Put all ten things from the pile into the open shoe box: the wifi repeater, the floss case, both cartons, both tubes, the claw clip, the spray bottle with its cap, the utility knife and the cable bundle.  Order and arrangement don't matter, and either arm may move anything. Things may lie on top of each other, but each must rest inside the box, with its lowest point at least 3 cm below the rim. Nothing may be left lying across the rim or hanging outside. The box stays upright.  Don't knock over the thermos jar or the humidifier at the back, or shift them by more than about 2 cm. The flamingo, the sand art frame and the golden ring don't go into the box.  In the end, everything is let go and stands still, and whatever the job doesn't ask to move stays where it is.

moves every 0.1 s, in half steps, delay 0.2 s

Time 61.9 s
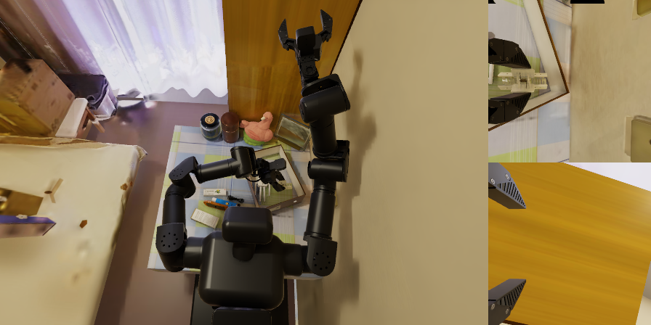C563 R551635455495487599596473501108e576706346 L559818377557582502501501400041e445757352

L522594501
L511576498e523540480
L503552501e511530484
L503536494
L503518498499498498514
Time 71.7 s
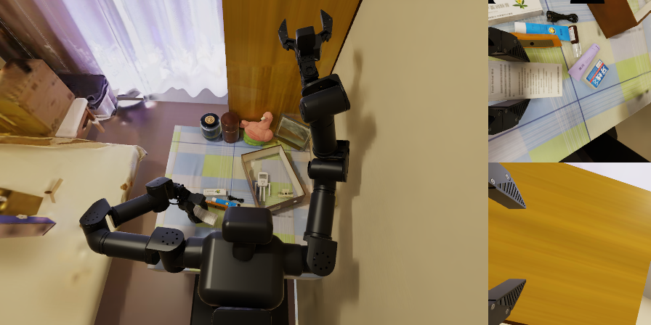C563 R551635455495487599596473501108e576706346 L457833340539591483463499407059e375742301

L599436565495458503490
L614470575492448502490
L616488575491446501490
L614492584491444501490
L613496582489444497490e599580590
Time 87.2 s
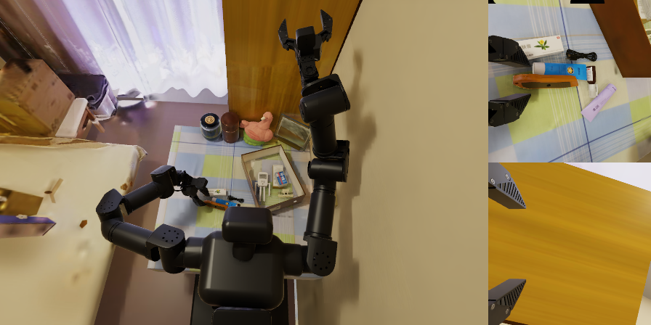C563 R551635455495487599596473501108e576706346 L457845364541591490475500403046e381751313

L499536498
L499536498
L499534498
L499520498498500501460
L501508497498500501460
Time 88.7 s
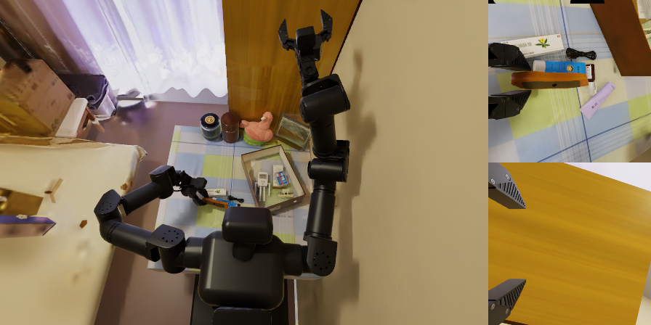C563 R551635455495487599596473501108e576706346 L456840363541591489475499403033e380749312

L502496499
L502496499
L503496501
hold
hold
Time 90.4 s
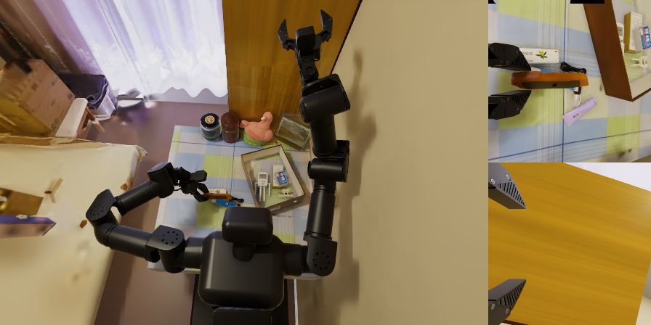C563 R551635455495487599596473501108e576706346 L460826366542591498503496400033e379745311

L622484558500458500490
L621492563500460500490e606580598
L624498561499460498490e620582585
L624500561495458496490
L626504565496454498490e618538563
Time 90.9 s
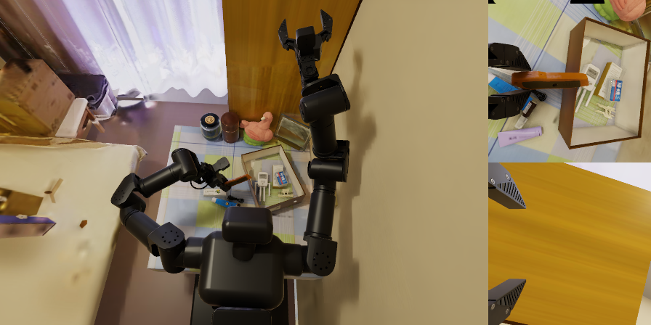C563 R551635455495487599596473501108e576706346 L490818378539591515543497410033e397755332

L630506567496454498490e619522555
L625512563496456500490
L618514558496458500490
L605534552497464499490
L596552545497468499490
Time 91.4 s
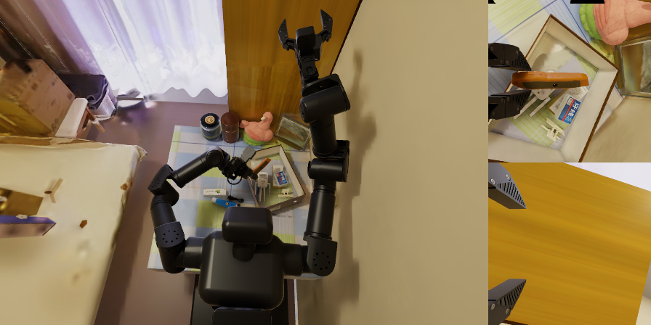C563 R551635455495487599596473501108e576706346 L523818394533590527574493433033e427764345

L569582534498478501490
L550600522498486501490
L523596512497490502490
L514578504497494502490
L502556503
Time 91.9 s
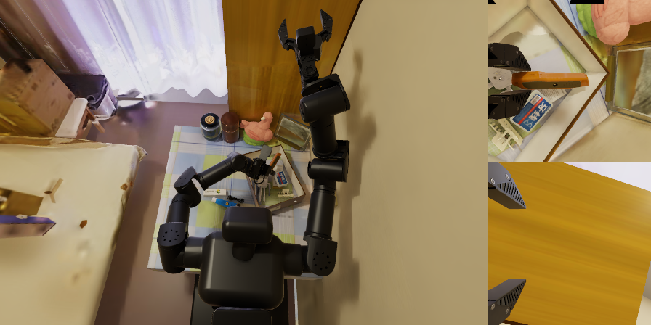C563 R551635455495487599596473501108e576706346 L543834404529590533586491449033e448769346

L498542501
L496524500501500502514
L497514499501500502513
L499506498500500500511
L497506499500498500505e496494505
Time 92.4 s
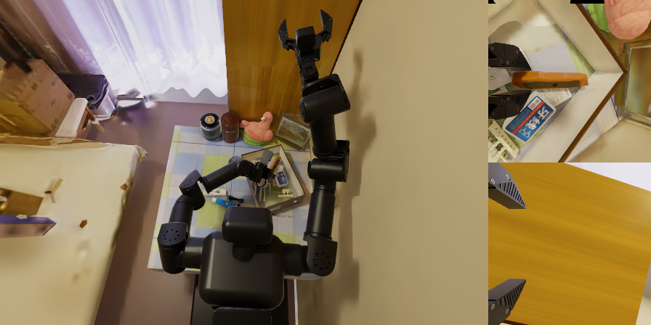C563 R551635455495487599596473501108e576706346 L544844404527590533587492451037e452771345

L497506499
L494506501
L496504500
L496504500
L496504500
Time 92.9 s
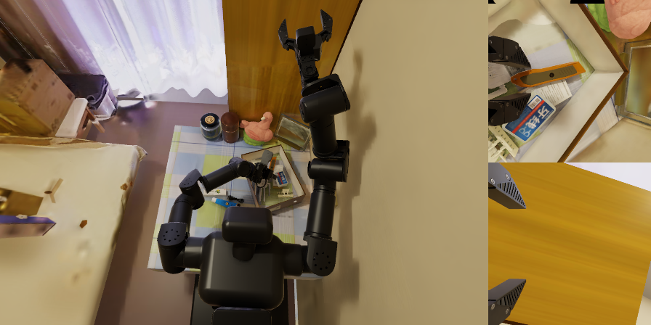C563 R551635455495487599596473501108e576706346 L545844404528590533587491451045e452771345

L496504500
L496504500
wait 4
L500482500
L498462501
L488420495500510500500
L475390489500518500500
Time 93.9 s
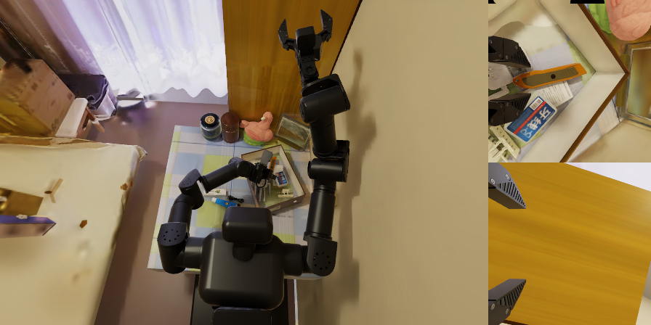C563 R551635455495487599596473501108e576706346 L544843404527591533587492452045e450770346

L460380487504526500493
L449388477504532500493
L425436463505544501500
L409478452505556501500
L397518443505558504500
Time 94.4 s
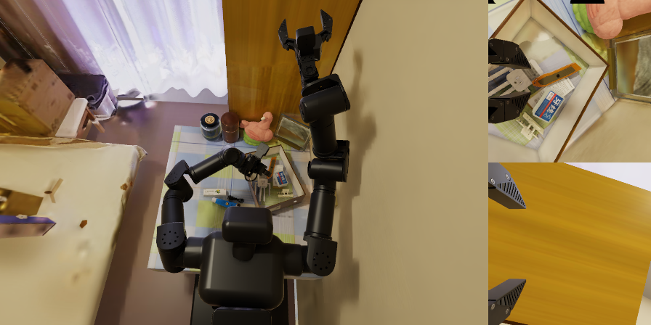C563 R551635455495487599596473501108e576706346 L534820397533591526574492433039e437761349

L401528442504558502500
L401536435504558502505
L396544429504562502505e390454458
L391546425502566503506e393452449
L387550423502566503500
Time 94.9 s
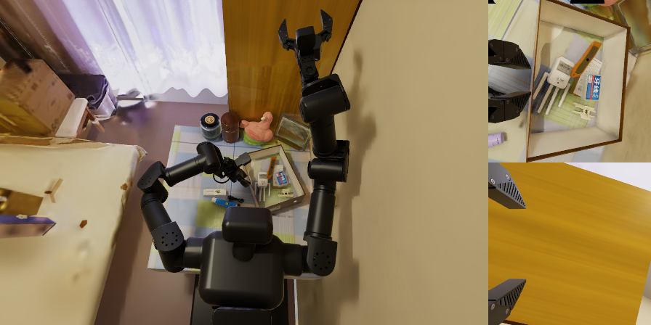C563 R551635455495487599596473501108e576706346 L510825384542590511532496405040e413755343

L397546428502558503500
L403544439501552502500
L426532453501540502500
L440528468501528502500
L473512486500514500500
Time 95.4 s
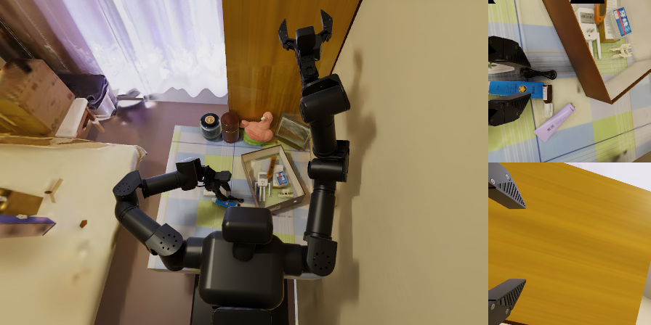C563 R551635455495487599596473501108e576706346 L484835368541591491479500402045e393748331

L487504498
hold
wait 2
L499534503502496508500
L499570503506494515500
L501566495502496511500
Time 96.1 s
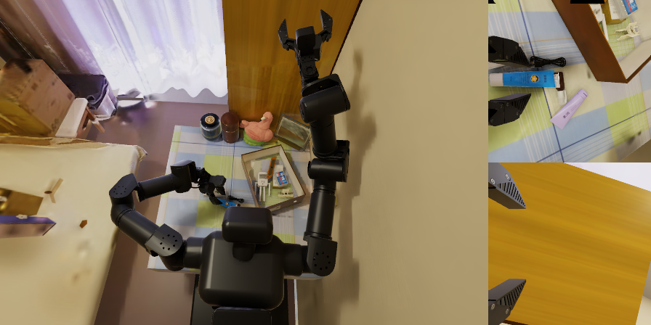C563 R551635455495487599596473501108e576706346 L479839365539591488471500404045e390747328

L499542494
L498532501
L499532498
L499532498
L500530500
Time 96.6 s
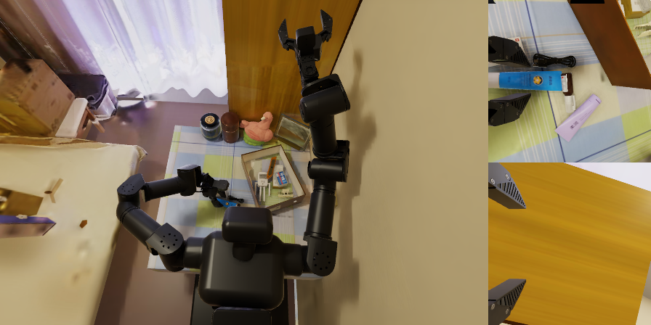C563 R551635455495487599596473501108e576706346 L479851365534593490473500404045e394751331

L500520500500500500460
L499510498500500500460
L500504500500500500464
L500504500500500500467
L500490500500500500467
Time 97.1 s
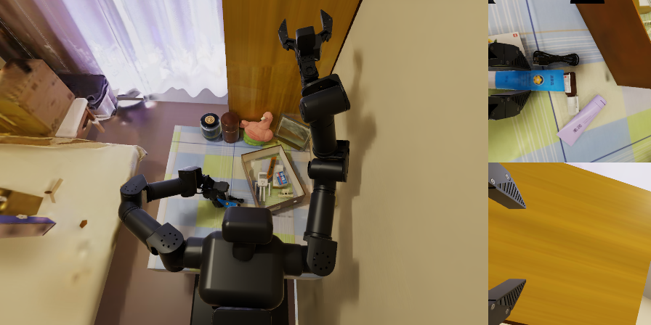C563 R551635455495487599596473501108e576706346 L479855365535593490473500404033e395753331

L500474500501500502467
L501440502
L502412503e478476487
L502416508e480480486
L506430506
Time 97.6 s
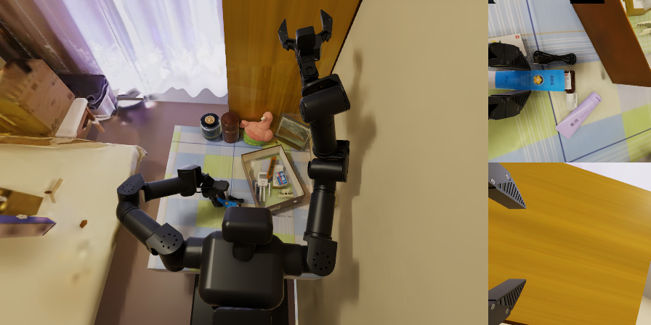C563 R551635455495487599596473501108e576706346 L478847364533594490473499404033e393751330

L504462502
L503484505
hold
hold
L508474509502494499490
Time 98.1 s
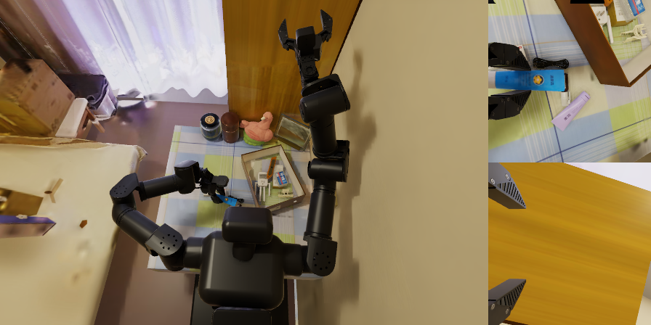C563 R551635455495487599596473501108e576706346 L479836365534594491473500404033e391747329

L515448517505488497490
L545434552512480497490
L568436576513474499490
L587442593515476498490
L586454603513474499490
L588460602511474498490
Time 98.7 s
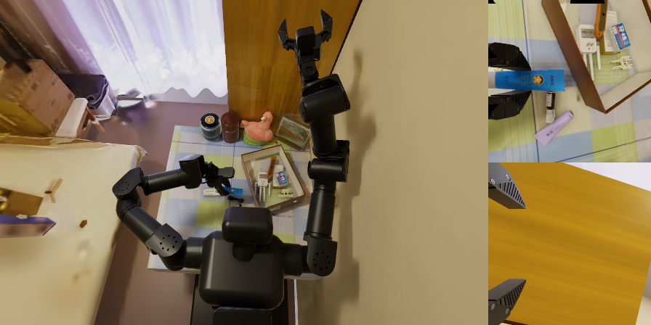C563 R551635455495487599596473501108e576706346 L489824375535594502489506401033e397746335

L589460601512474500490e600522555
L588464599512474500490e610518549
L591464595511474498490
L584474599510474501490
L586480598510474501490
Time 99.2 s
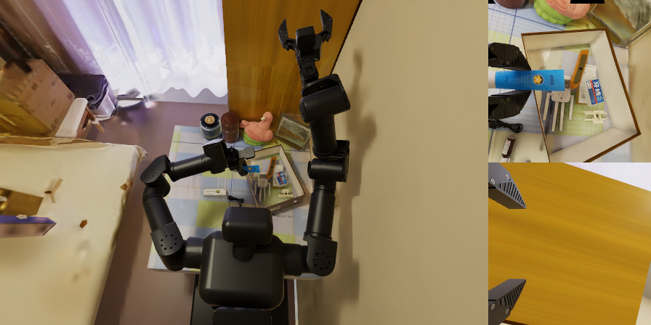C563 R551635455495487599596473501108e576706346 L512814401532592520512517402033e422749349

L565530578508478502490
L545572557505482501490
L517608525501488502490
L503614505499494503490
L496618498
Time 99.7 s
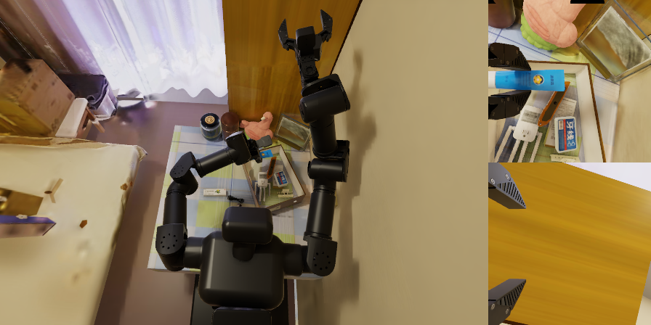C563 R551635455495487599596473501108e576706346 L529820420527590533529525408033e447753353

L500614496500496500490
L495596496
L496578493
L498552497
L498546492
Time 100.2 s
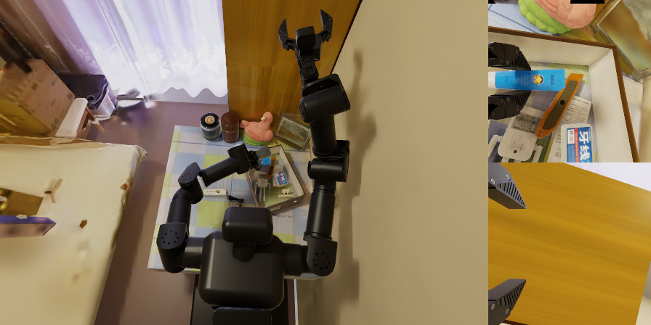C563 R551635455495487599596473501108e576706346 L529845421526590535532526409034e452764349

L499528494498500501514
L499516494498500501516
L499510494498500501515
L502506496498500501506
L501504497
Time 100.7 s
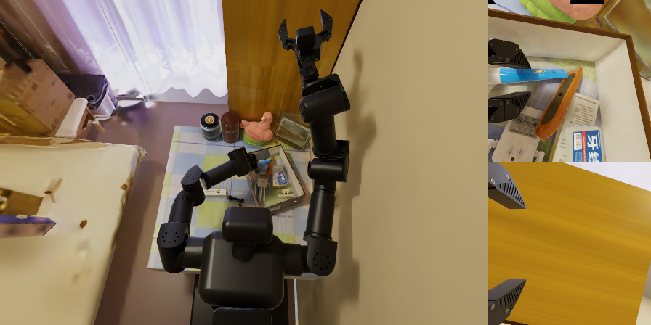C563 R551635455495487599596473501108e576706346 L528851421525590534532526409042e454767347

hold
L501502497
L501504497
L501504497
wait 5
L501480497
L501460497
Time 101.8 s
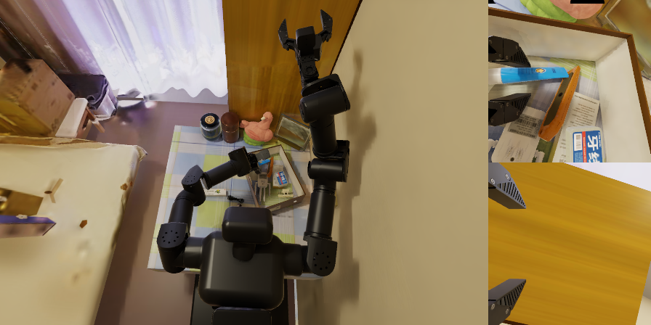C563 R551635455495487599596473501108e576706346 L529852421525591534532525409045e453766348

L491416496501502497500
L479380496501504497500
L474362495501504497500
L475362489501506497500
L446398471499510494500
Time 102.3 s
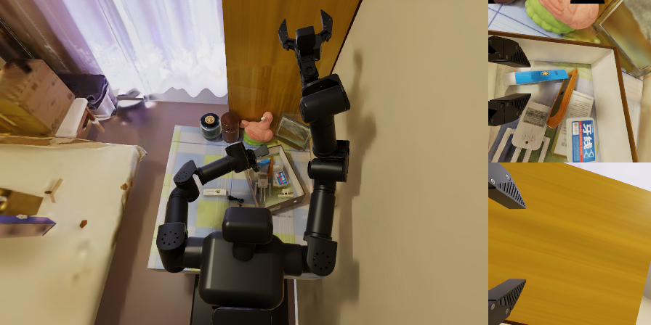C563 R551635455495487599596473501108e576706346 L525836417525592531531523408045e445761350

L419430457496512493500
L399486446492512495500
L405518442493516492500
L399544434490516494505
L397548431491516496505
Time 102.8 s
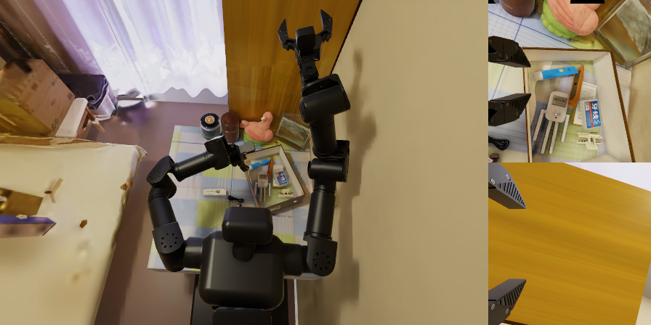C563 R551635455495487599596473501108e576706346 L508819407533591523522516404045e421753348

L399546434491516496505
L399548434488516495500
L403546439490514494500
L407544441491512496500
L428534452492510498500
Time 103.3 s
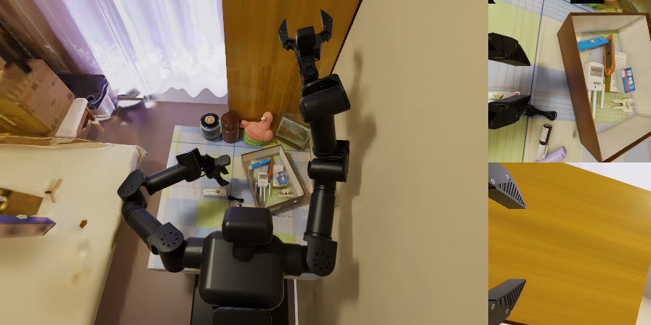C563 R551635455495487599596473501108e576706346 L482831390540591508508505400050e396752333

L445526465495508499500
L470512485
L486504499
L499496505
L499498505
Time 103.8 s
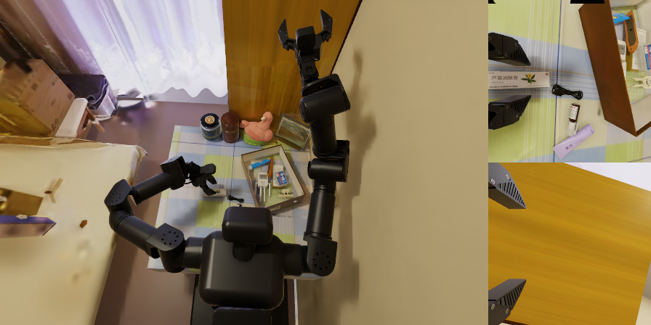C563 R551635455495487599596473501108e576706346 L468838380542591500501499400050e387751323

L499498505
L499498505
L499498505
L499498505
L499498505
L498498504
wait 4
L501534502
L501572502
L499570491
L498546492
L500530500
L499532498
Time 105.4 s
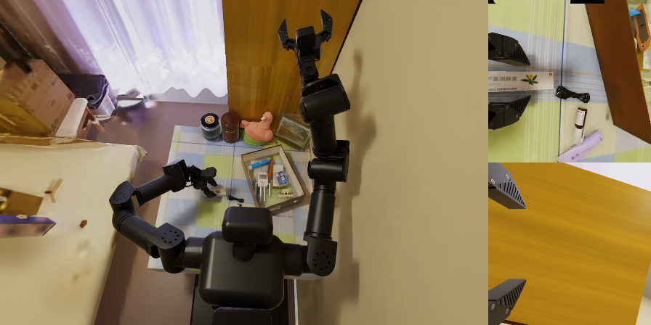C563 R551635455495487599596473501108e576706346 L468848381542591501501500400050e389755323

L498530497
L500530496
L501518497500498500460
L500508496498498501460
L499504498498500501460
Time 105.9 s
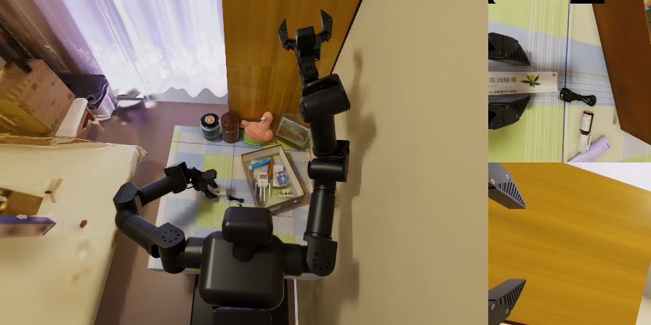C563 R551635455495487599596473501108e576706346 L468855381542591501501501400046e391758324

L497500499498500501466
L498484497498500501466
L498468497500500500466
L503436501
L502414503
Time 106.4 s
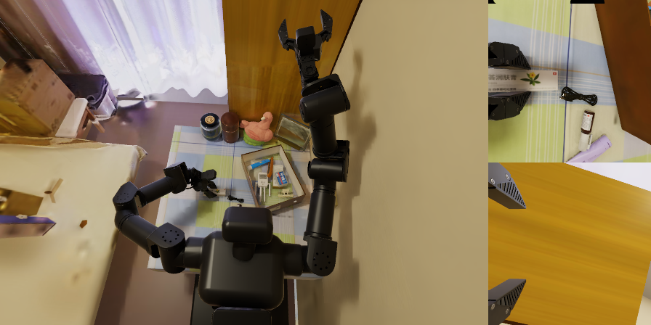C563 R551635455495487599596473501108e576706346 L467853380542591500501500400034e390757324

L506414506
L504428502e488486491
L503460501e494498494
L503486501
L501502495
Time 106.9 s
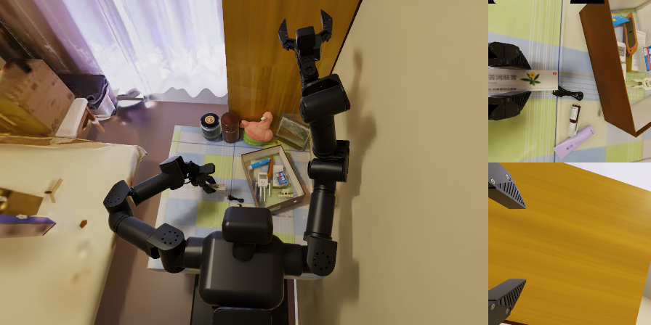C563 R551635455495487599596473501108e576706346 L467836381542591501501500400034e386751322

hold
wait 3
L503478501498486501490
L505454501498472501490
L523430512503460501490
L536418521503448501490
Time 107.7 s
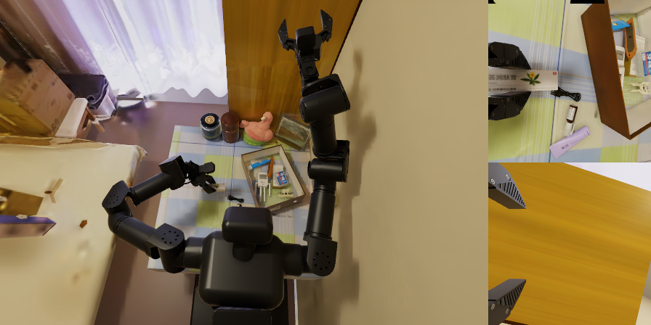C563 R551635455495487599596473501108e576706346 L468833380542591503509499400034e387751322

L567430535504446500490
L588448548504444500490
L608474550501446497490e609578575
L621486563499440498490e622564577
L639494567497436499490e634550577
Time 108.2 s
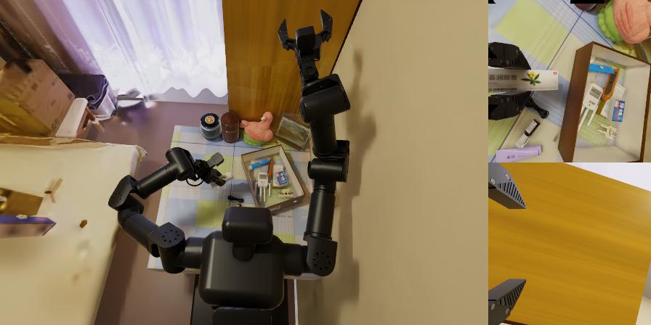C563 R551635455495487599596473501108e576706346 L481819387536591522551501414034e395755329

L651496571497430499490e648544573
L657500573495426503490e660540566
L653506570493426504490e670532556
L639518559493434504490e662520539
L616526548497450502490
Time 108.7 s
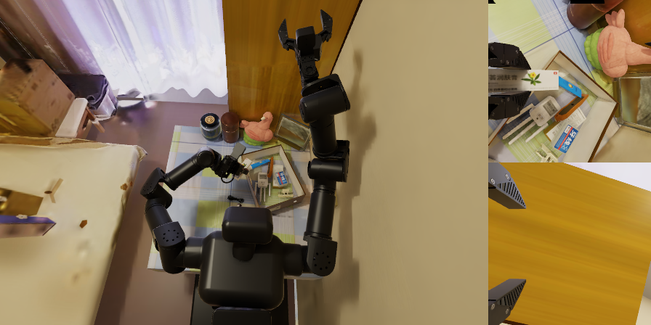C563 R551635455495487599596473501108e576706346 L510817402523590538585500447034e420765342

L562558535501470502490
L531590514500486500490
L502598503497492502490
L501578495e509510495
L500552500e502502499
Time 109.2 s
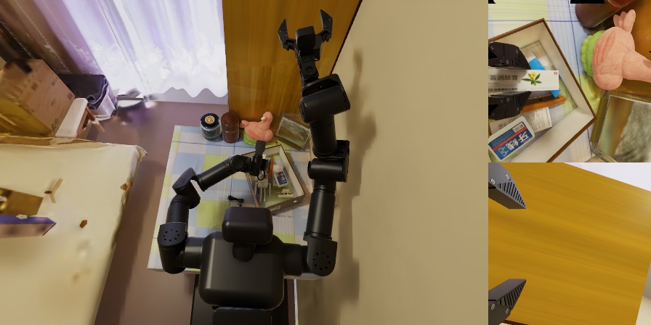C563 R551635455495487599596473501108e576706346 L531830412510590542597500477034e447770346

L497540502
L498530504
L499530498
L499520498500500500514
L500510500500500500513
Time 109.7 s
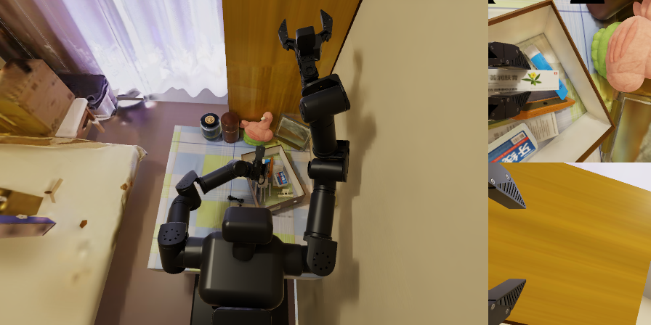C563 R551635455495487599596473501108e576706346 L531842411509591541597500477034e448772344

L501502502500500500511
L500502500500500500505
hold
hold
hold
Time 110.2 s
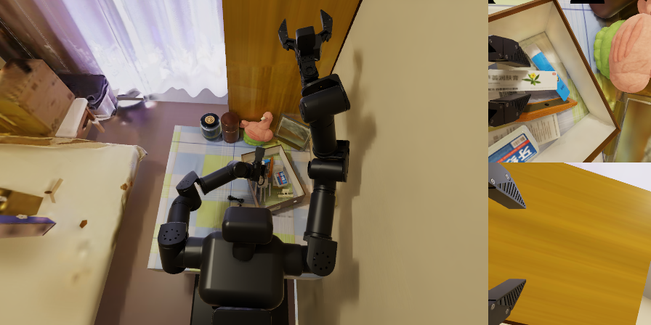C563 R551635455495487599596473501108e576706346 L531844411509591541597500477046e448773344

L502480499
L502460499
L494418490
L484388477
L474390452
L467406431
L454448406501500497500e421506484
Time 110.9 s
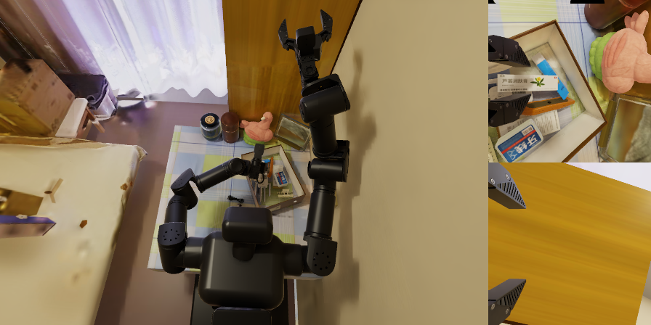C563 R551635455495487599596473501108e576706346 L528828406508591541598501478046e442771345

L449476393501498497500e403478490
L440496382
L439498385
L441520388501502502500e424470482
L443538392e437486472
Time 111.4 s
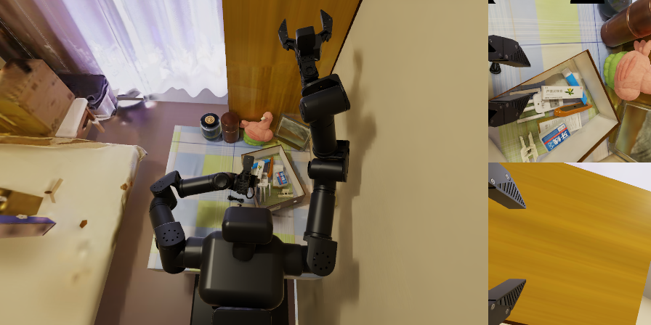C563 R551635455495487599596473501108e576706346 L514818382509591541598499480046e421769341

L455566408
L466586427497500499500
L476582447
L482568462
L492536482e497504495
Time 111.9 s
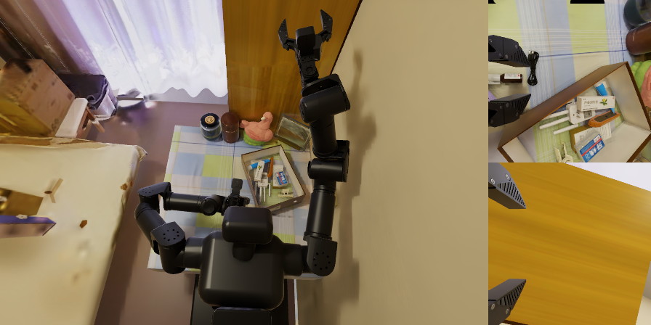C563 R551635455495487599596473501108e576706346 L503831361509590543598500480046e407769333

L493516492e502496503
hold
hold
hold
hold
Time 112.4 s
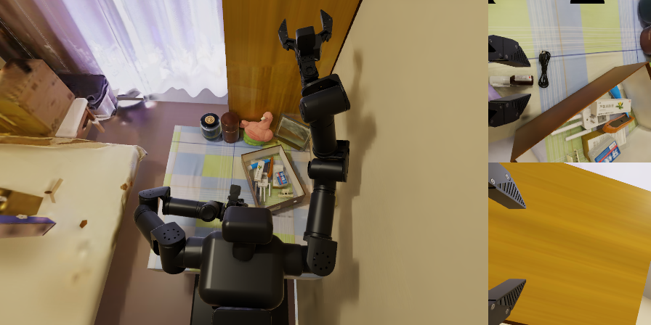C563 R551635455495487599596473501108e576706346 L501838358509591541598500480046e406771331

L501538502
L501578502
L494574494
L494544494
L499528498
L499530498
L498530497
